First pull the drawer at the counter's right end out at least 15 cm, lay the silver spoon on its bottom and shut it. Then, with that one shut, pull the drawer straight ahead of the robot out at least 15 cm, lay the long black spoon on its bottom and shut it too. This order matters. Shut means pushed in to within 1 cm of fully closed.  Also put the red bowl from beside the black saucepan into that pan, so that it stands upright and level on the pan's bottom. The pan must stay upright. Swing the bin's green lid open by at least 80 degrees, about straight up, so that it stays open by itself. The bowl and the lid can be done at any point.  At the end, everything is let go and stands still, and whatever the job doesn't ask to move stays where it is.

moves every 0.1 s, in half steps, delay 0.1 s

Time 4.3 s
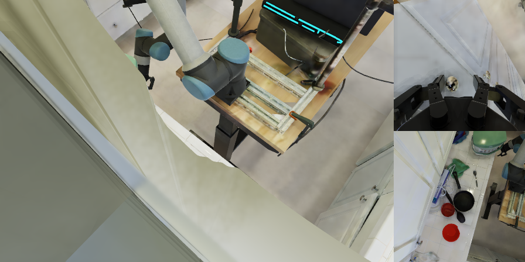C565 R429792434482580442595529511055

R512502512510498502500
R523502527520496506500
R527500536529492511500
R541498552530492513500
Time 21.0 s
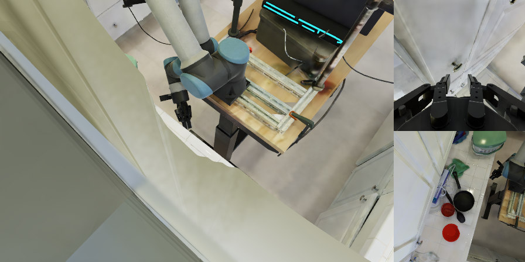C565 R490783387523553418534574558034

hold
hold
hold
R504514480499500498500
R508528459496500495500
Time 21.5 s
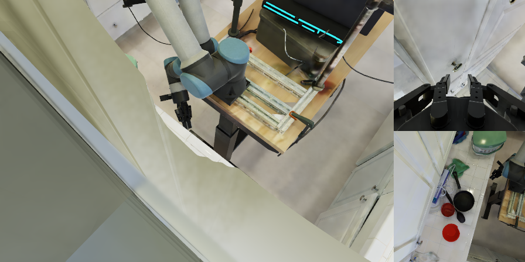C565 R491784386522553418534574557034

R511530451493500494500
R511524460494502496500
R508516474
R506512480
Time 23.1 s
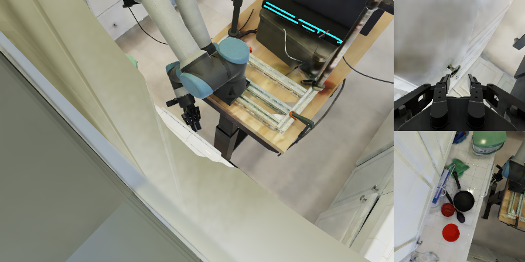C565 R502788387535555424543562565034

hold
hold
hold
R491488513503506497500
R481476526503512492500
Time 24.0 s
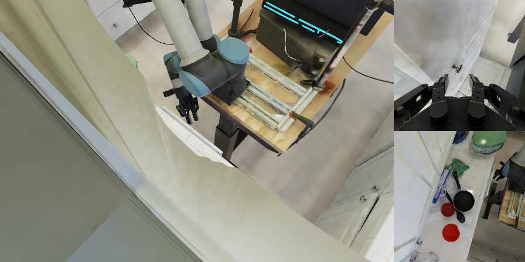C565 R495781395530560426560549564040

R450422536523540483500
R454424529523536487500
R453452503514526498500
R451480483509516505500
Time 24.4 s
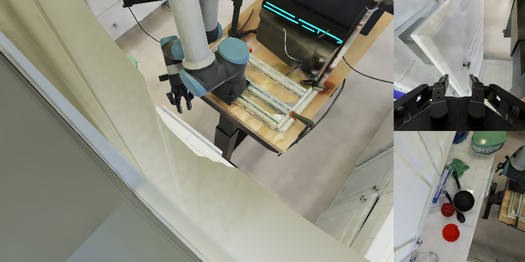C565 R487768402519568429578533553040

R451504465502506510500
R451506465502506510500
R470504476501502506500
R486502489
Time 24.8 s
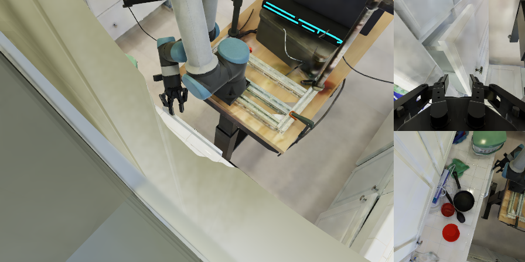C565 R478768397512571431580535549040

hold
hold
hold
hold
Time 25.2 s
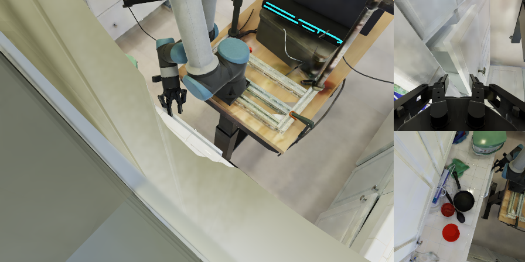C565 R477768396511571431579536549040

R498516501
R498534501
R500538500
R500530500
R503516503
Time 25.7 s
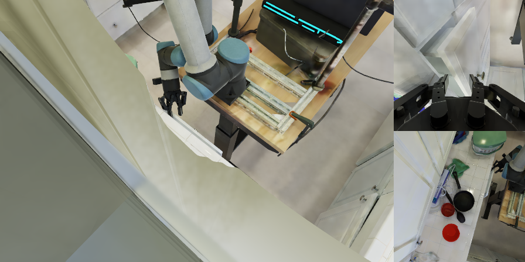C565 R477773396511571431579536549040

R506508508
R509502511
R510500513501500497500
R517500519507494497500
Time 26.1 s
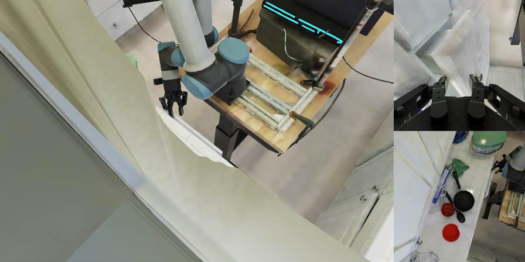C565 R478774397511571431579536549040

R523498527515488493500
R534498542527478488500
R541496552538472483500
R548496562548468480500
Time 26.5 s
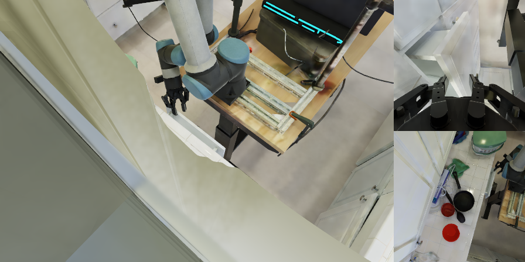C565 R483774403521577440576526559040

R551494565551468481500
R550494563553470481486
R546494558553470481486
R536496545542478486487
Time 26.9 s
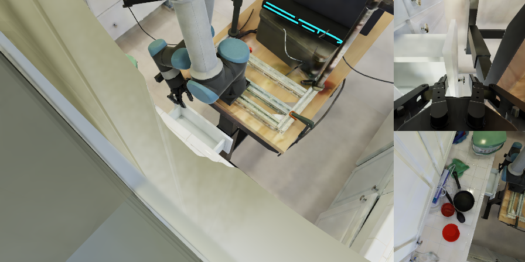C565 R491773414539588472564495577033

R528498533528486489500
R515498518512496497500
R508500507
R501500502
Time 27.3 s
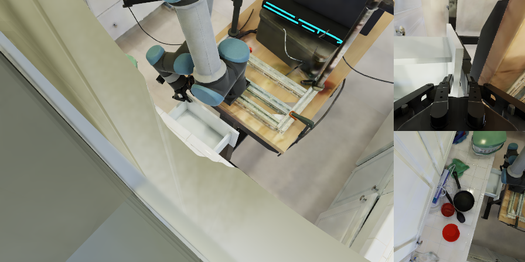C565 R496773419546588490557479579026

hold
hold
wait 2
R498482496
R495464494
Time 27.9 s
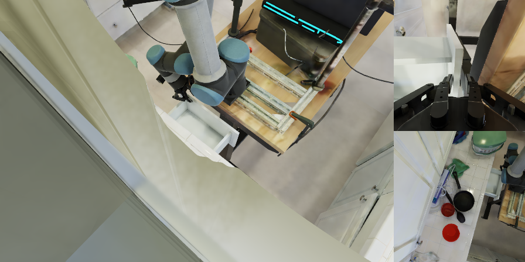C565 R496773419546588490557479579026

R483436472501514506500
R474422457502530514500
R479416415507542521500
R490422386512542521500
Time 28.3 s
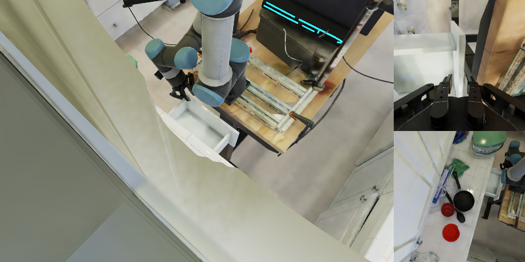C565 R493762414541590486566481572026

R507430361515530518500
R515436357515520518500
R523438356512508517519
R525438355510506517519
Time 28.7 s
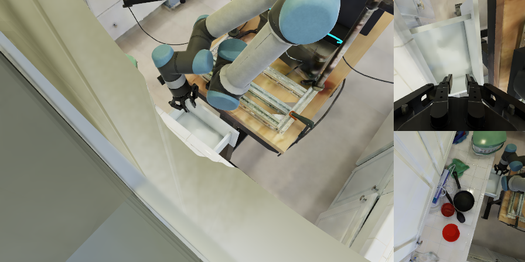C565 R495749390528595488580484558027

R530438357509504516518
R532440356509502516506
R536442356507502515500
R538444356506502513500
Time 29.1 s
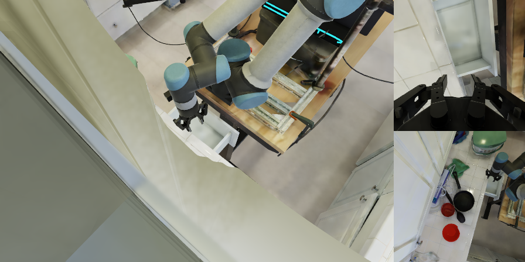C565 R500738364518598493583489555045

R542448354505504511500
R543452351505504511500
R545460351504504509500
R545466352503506507500
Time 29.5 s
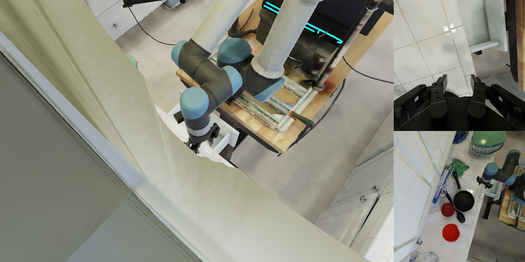C565 R507729338510599496585493553045

R546474350503508507500
R548478349503508507500
R550484348502508505500
R551488350502508504500
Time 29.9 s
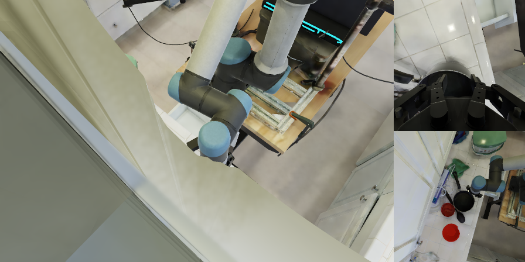C565 R516724311505600498587496549045

R551494350502510504500
R553498349502510505500
R551502354502508505500
R551504361502506504500
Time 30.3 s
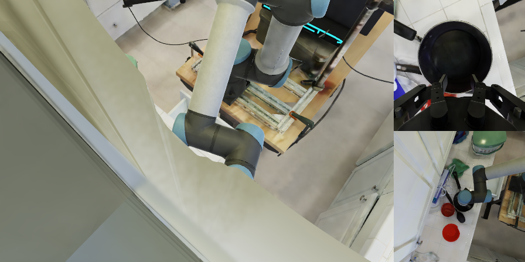C565 R525723284502600499590498544045

R547506371502506504500
R546508378501506502500
R528508426
R514504467
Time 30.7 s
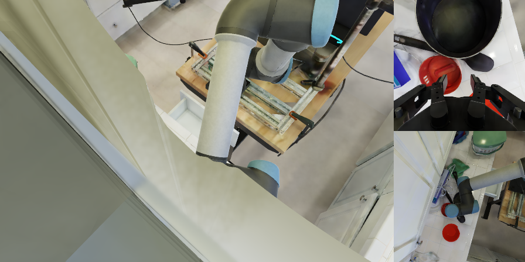C565 R533724262500600500591500540045

hold
hold
hold
R506532499
R510564498
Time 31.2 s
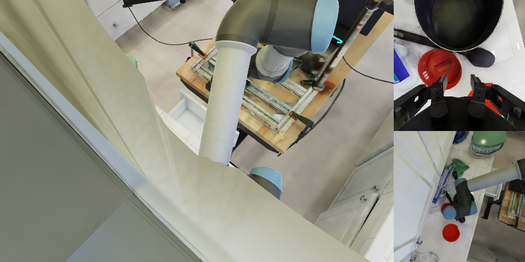C565 R533725260500600500592500540045

R511582500
R508572499
R505560502
R503552501
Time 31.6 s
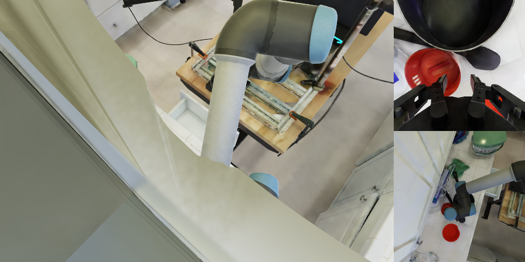C565 R535736259500600500592500540045

R503532503
R503516501
R503506501502500499460
R501506502502500499460
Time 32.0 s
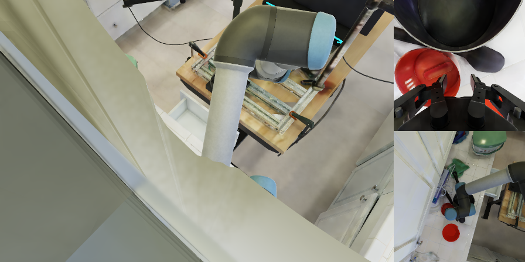C565 R535741259500600500592500540045

R501504502502500499460
R501502502500500500472
R500502500500500500486
R500502500500500500494
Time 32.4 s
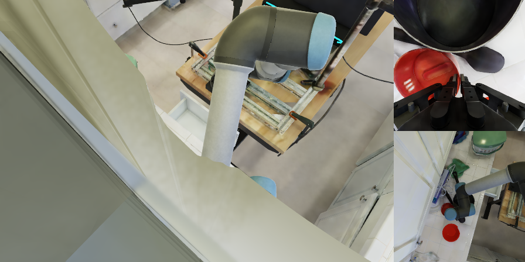C565 R535742260500600500592500540006

R500502500500500500494
R501502502500500500494
hold
hold
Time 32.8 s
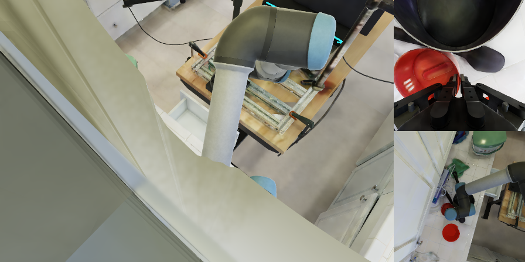C565 R535742259500600500592500540006

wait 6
R499478498
R499454494
R499416494
R500392496
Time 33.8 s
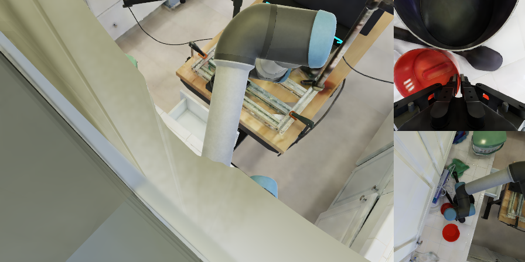C565 R535737259500600500592500540006

R501376497
R501374497
R495406533
R490436566
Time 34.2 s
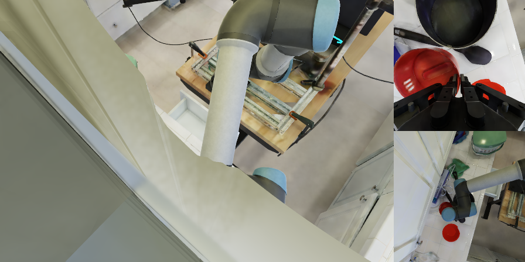C565 R535718259500600501592499540006

R484470601
R481478609
R481488618
R481488618
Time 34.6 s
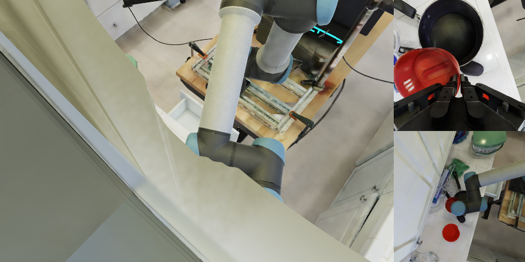C565 R533713277500600501592499540006

R482500607
R482510596
R490546560
R494574531
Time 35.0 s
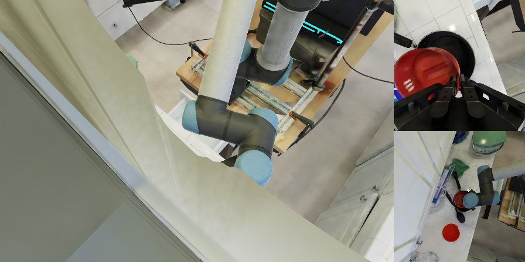C565 R530714295500600500592500540006

R498600505
R499606503
R498588501
R498564501
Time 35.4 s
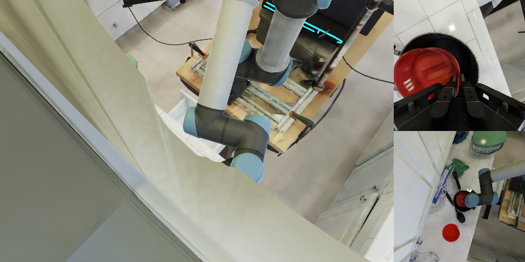C565 R529731297500600500592500540006

R498544501
R500540500
R500526500
R500510500
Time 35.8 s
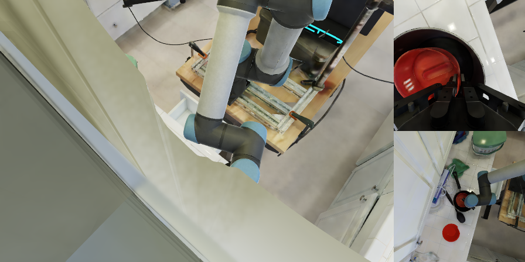C565 R529740297500600500592500540006

hold
hold
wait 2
R500500500500500500516
R500500500500500500516
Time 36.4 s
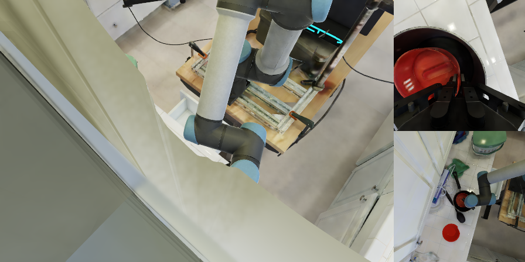C565 R529741297500600500592500540006

R500500500500500500516
R500500500500500500506
hold
hold
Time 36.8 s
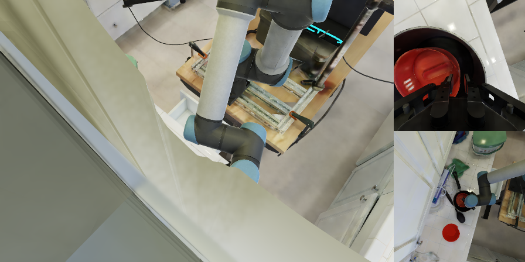C565 R529741297500600500592500540022

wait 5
R500462500
R500424500
R504410494500512500500
R508426488500524500500
R519452474500556500540
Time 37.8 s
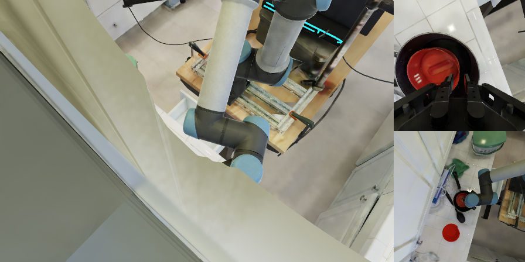C565 R530730297500600501593499537022

R527462464498578501540
R535478456498594501540
R534488458499590503540
R536498458499590503538
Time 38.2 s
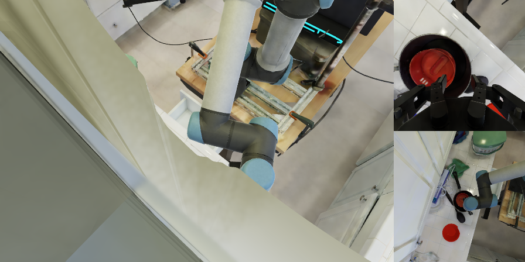C565 R534724291500600500600500490053

R538504457497590503526
R540512453495596504514
R542518452494598507500
R544522452494598507500
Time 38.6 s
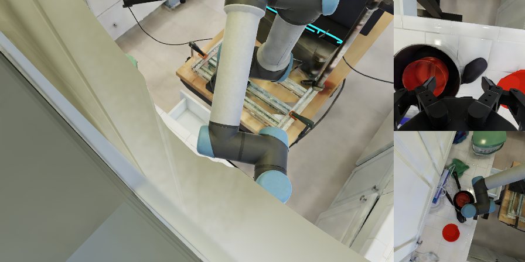C565 R541725284498600499578501437085

R544522452494594507500
R542524452494592507500
R543524454495592509500
R528516470496560506500
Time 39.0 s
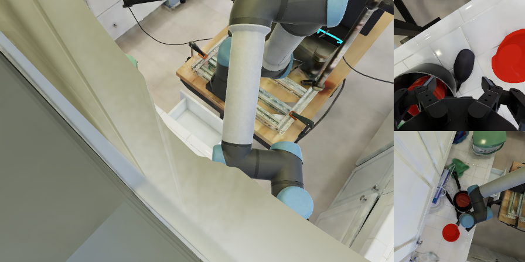C565 R549729276492600499529501404085

R511508486497526503500
hold
hold
hold
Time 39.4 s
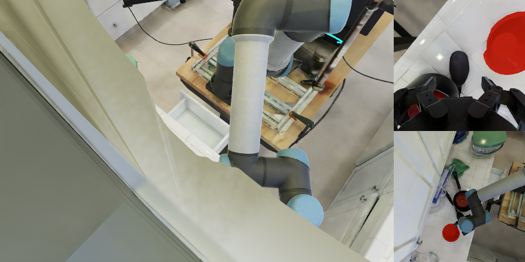C565 R552730273490599499510500401085

hold
R499534498
R497570499
R496596500
R494594501502502499500
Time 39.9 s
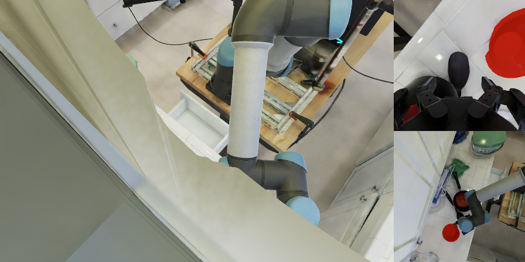C565 R551738273490599498511499401085

R494582501
R494572501
R495558502
R495550502
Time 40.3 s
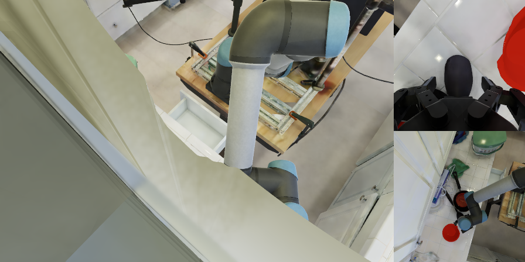C565 R550751273490599499510500400085

R497530503
R498514501
R501504502500500500465
R501504502500500500465
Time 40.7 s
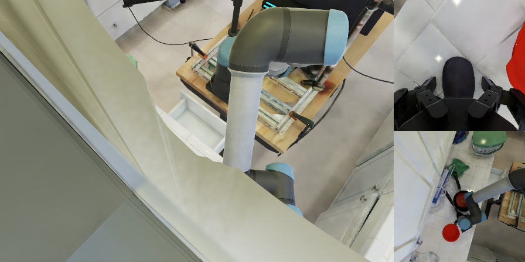C565 R550756273490599499510500400084

R499504503500500500466
R498502501500500500482
R501504502500500500489
R501504502500500500489
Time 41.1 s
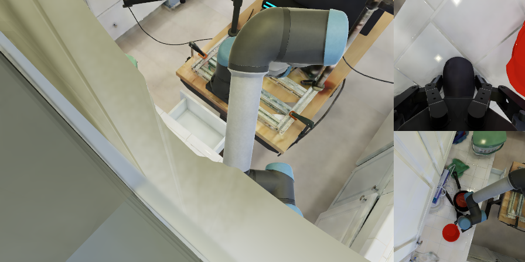C565 R550756273490599499510500400061

R501504502500500500489
hold
R499504503
R499504503
R501504502
R502504504
R502504504
R499504503
R499504503
R502504504
R502504504
R502504504
R502504504
R514486502503498497490
R527470501502496495490
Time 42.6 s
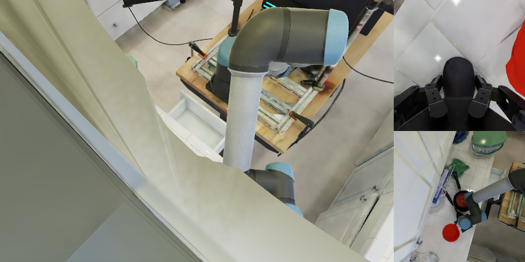C565 R550756272490599498510499400061

R553454500503494492490
R565448499500492491490
R582436498501490493490
R589428497499490494490
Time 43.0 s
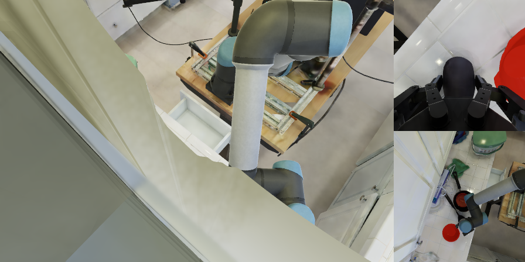C565 R559749273494600500514501401061

R591414498497494503490
R586406501495498509490
R570396514496506511490
R556394527497512508490
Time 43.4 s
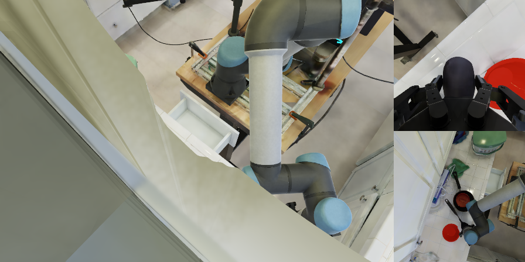C565 R574735274492600500517501401061

R532426523497510503490
R515462509
R501492497
R501492497
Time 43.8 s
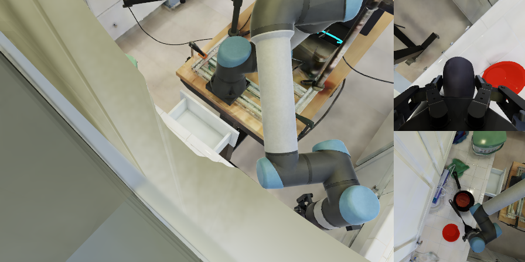C565 R580725277490599499512500401061

R502492499
R502494499
hold
hold
hold
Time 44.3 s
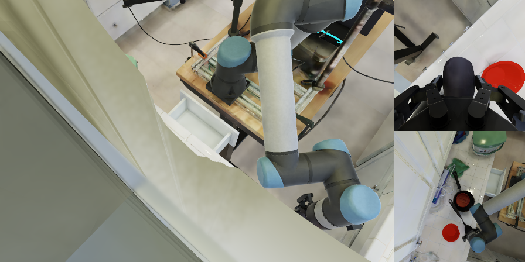C565 R580724277490599499512500401061

R486502546501518502490
R469506593502536505490
R453510629502548504490
R449514626502544499490
R444518624503540492490
